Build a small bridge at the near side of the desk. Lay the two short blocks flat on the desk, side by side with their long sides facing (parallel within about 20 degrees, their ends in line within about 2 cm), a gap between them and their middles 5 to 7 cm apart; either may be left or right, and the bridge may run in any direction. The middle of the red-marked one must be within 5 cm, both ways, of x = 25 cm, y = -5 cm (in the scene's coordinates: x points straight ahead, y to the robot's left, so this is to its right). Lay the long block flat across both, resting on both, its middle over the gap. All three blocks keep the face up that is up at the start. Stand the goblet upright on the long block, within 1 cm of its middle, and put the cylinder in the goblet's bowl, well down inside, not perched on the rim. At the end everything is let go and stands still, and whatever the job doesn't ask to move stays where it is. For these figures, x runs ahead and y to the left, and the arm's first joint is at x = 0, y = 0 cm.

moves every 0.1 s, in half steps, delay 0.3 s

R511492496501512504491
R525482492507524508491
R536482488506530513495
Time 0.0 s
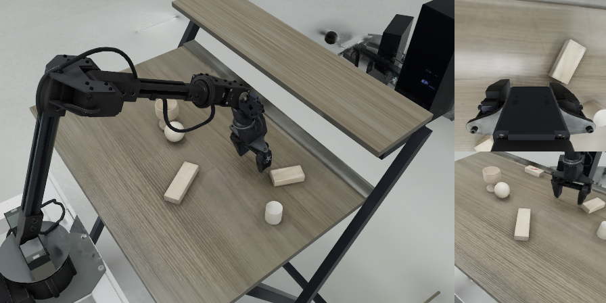C546 R513658398520598503439511579056

R542488480504534518500
R546498479503536520500
R542502482503532520500
R529504486501522515500
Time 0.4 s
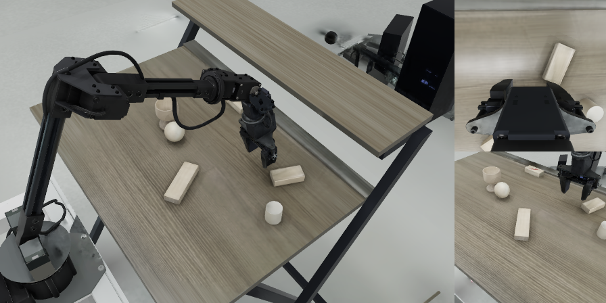C546 R518654397514599501451506587048

R523506488501518510500
R520508491503518508500
R520506491503516508500
R518506490503514508500
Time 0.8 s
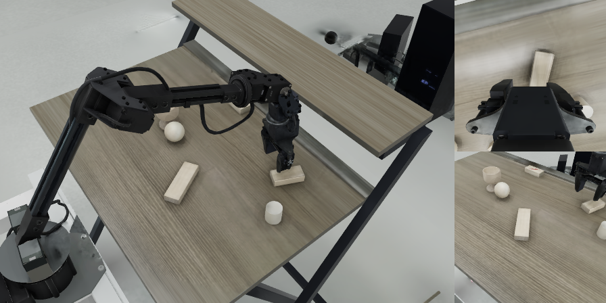C546 R524654395505600499463503593048

R516506492502514506500
R513508494501512504500
R511512496503510501500
R508512497504510501500
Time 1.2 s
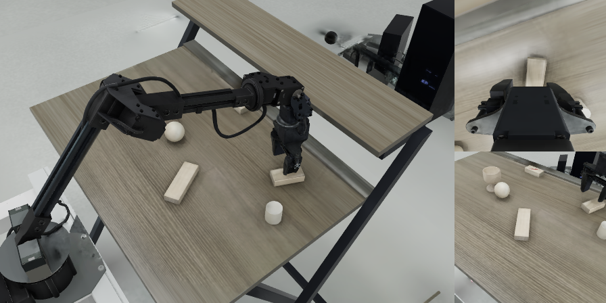C546 R528655393501600498472502596048

R506508498504508501500
R504504499
R504502499
R504502499
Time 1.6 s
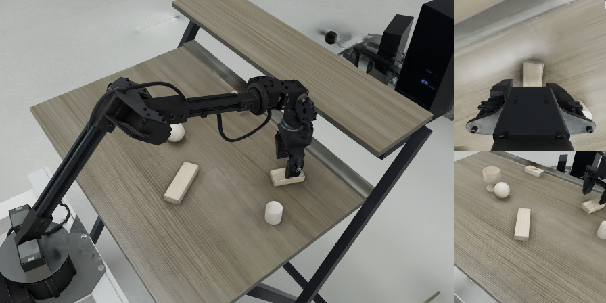C546 R529656393500600498475502597048

R504502499
R504500499
hold
hold
hold
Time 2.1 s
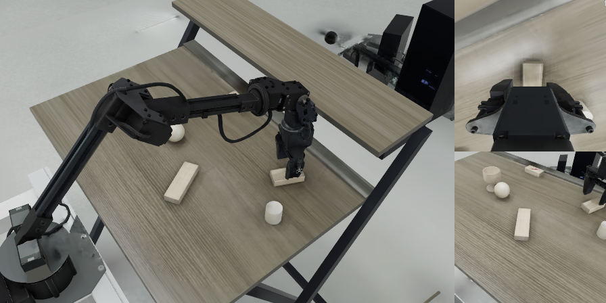C546 R529656393499600499476501597048

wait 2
R499512498
R499520496498500501500
R498522494
R498522494
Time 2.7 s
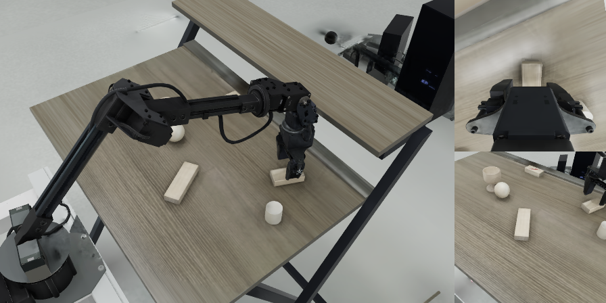C546 R529657393500600500477500597048

R498520494
R498518494496500501500
R498516494
R499514496
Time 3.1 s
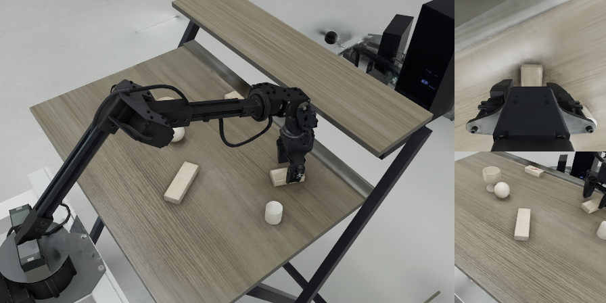C546 R529660392500600500477500597048

R499510498
R501506496
R499504496498500501460
R499502498500500500460
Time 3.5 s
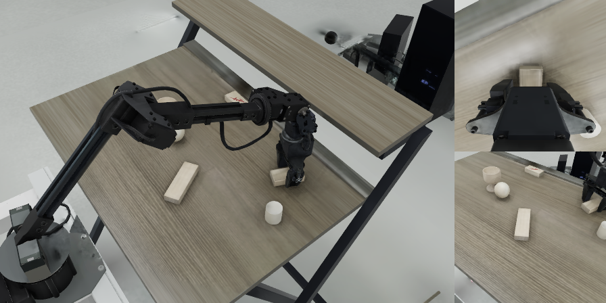C546 R529662392499600499478501597048

R499504496498498501465
R501502496497498499472
R499502498498498501472
R500502500500500500472
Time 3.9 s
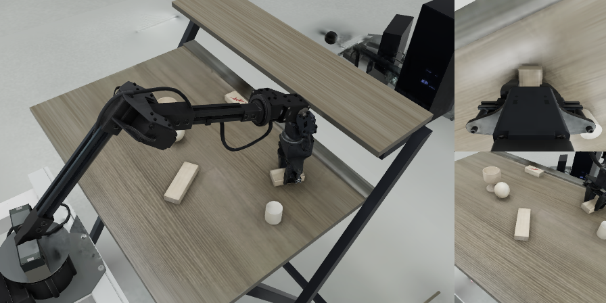C546 R529662392499600499478501598029

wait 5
R487482500500504500490
R477464501500508500490
R454460496500518500490
R438462491501526497490
R456466494503518495490
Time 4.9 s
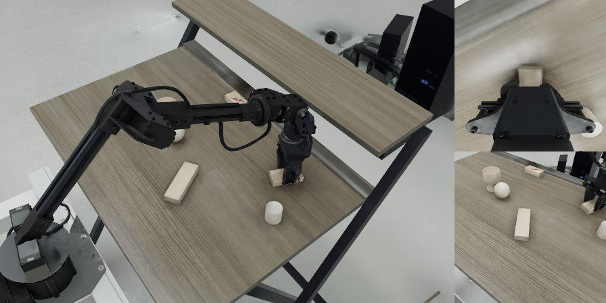C546 R527662391498600499481501598029

R453472492503518495490
R439480489501524496490
R442480490499520498490
R447482492501518496490
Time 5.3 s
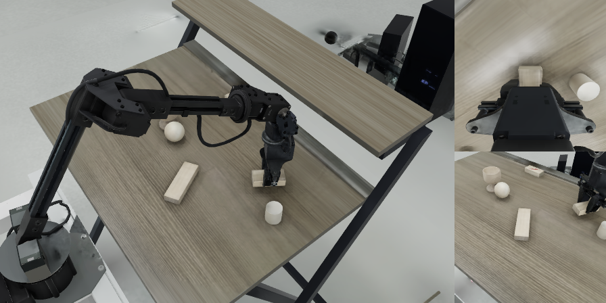C546 R519659387497600499497501600029

R446488490501520496490
R446490489499518498490
R469490496501510496490
R478496499501508496490
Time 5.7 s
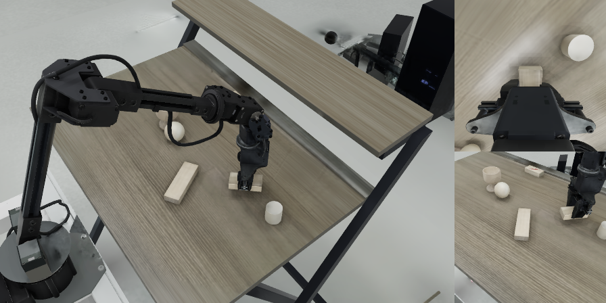C546 R505658383497600499517502599029

R478504499501510496490
R477506499499508498490
R481502500499506498490
R491502503
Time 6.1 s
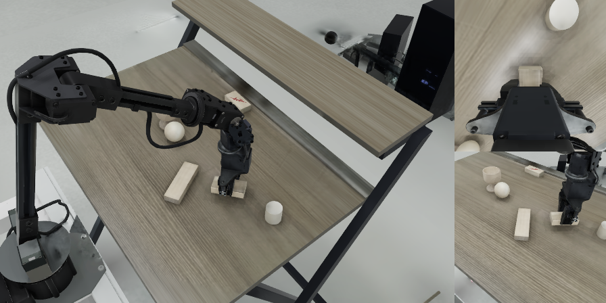C546 R500659381498600499526501596029

R495504504
R499506504500498500490
R499506504
R500506506
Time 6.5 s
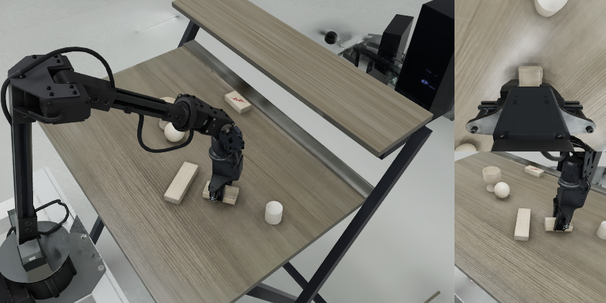C546 R497661381498600500530501595029

R500506506
R499504504
R499500504
R499500504
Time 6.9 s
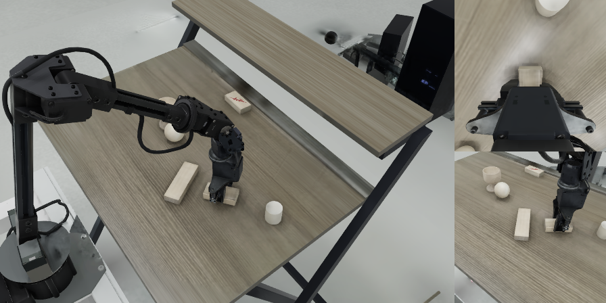C546 R497662381498600500530501595029

R497500505
R497500505
R499500504
R499500504
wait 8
R499500498498500501514
R500500500500500500513
R499500498500500500511
hold
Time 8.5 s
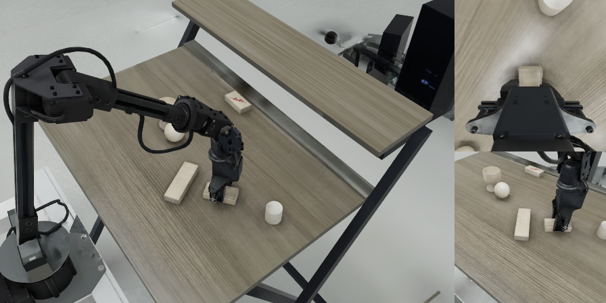C546 R497662382499600500529501596029

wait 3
R504484499
R506470500502502499500
R504468507
R503470514
R499484523501502502507
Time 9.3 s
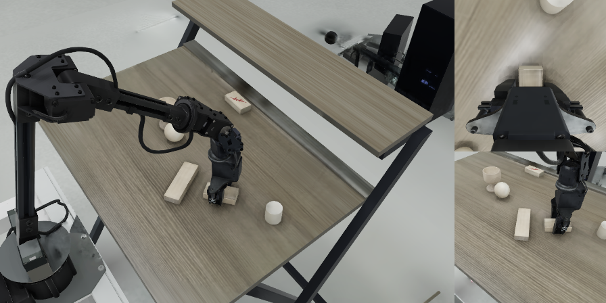C546 R497662382498600499528501596040

R499494528501502502507
R496496533501502502500
R497496535501506504500
R498496539501510504500
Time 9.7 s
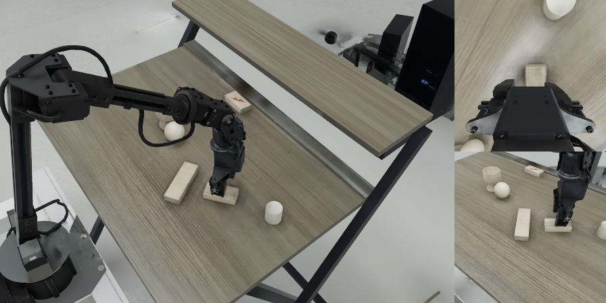C546 R499657385500600500530499595046

R496496544501512504500
R496496558503518503500
R497496573506522500500
R494498557504514501500
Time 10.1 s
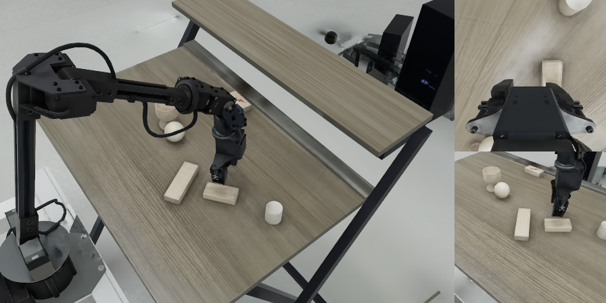C546 R499656391501600501536499593046

R492500559507512502500
R496498569511522501500
R497498575512522498500
R497498579512520498500
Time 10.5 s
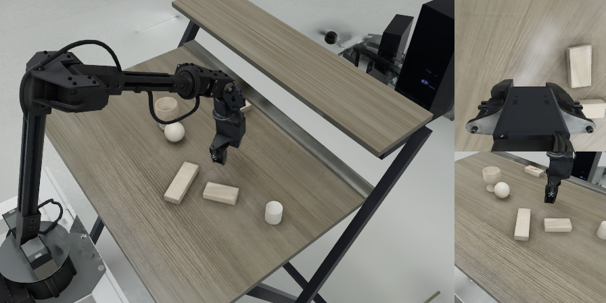C546 R500655402504600505549494587046

R496500582513522500500
R496502575511520501500
R497504573509520501500
R500504576509522501500
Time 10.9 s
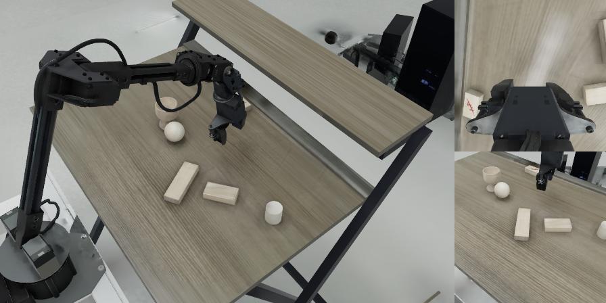C546 R501654416508599512563486576046

R500506570507518502500
R502508556503514503500
R504508545501510504500
R506508536499508503500
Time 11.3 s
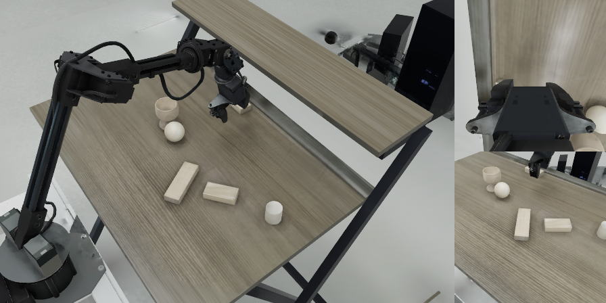C546 R503653431512597519574478563046

R503510528499508503500
R501510523499506503500
R502508518499504503500
R503506514499504503500
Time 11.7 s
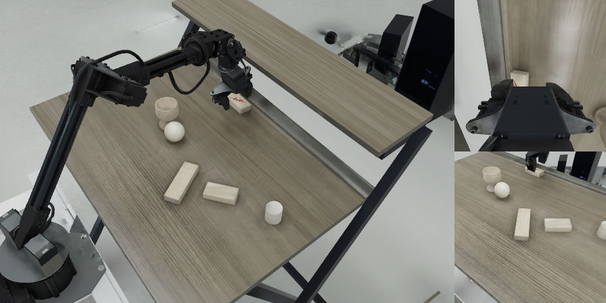C546 R504654439513597520579478557046

R503506514
R499506509
R498508507
R501510508
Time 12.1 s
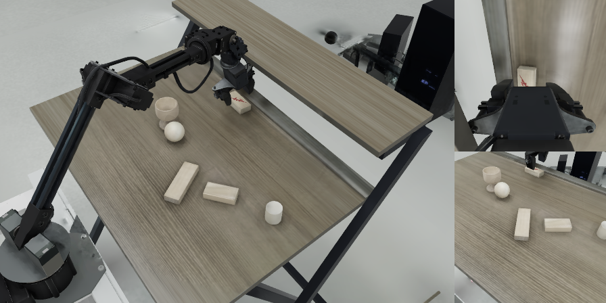C546 R506654442513597521581478555046

R500508506
R497508503
R496506499
R496504499
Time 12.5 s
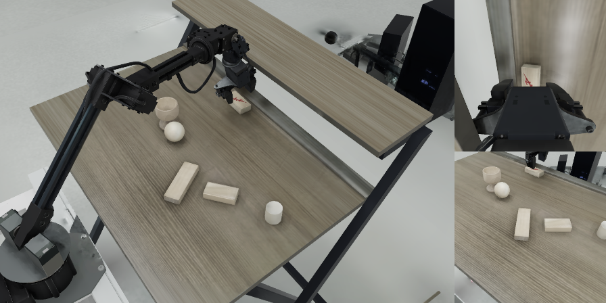C546 R506655444513597521581478555046

R496502499
R495502497
hold
hold
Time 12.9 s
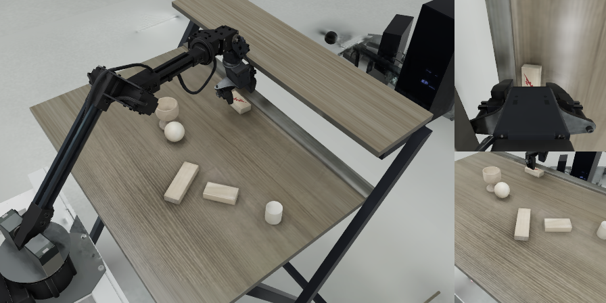C546 R506655444512597520581478555046

hold
R503510501500502500500
R507518502
R507520502501502502500
R508518504502504499500
R509514503
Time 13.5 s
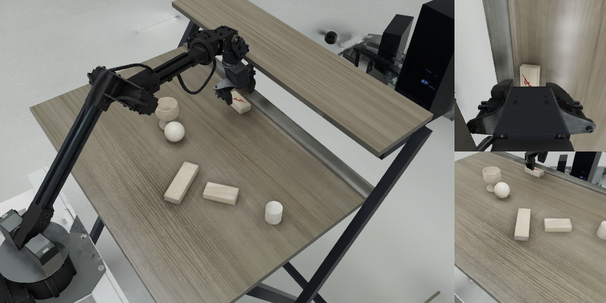C546 R506656444512597519581479554046

R507510502
R508510504
R508508504
R508508504
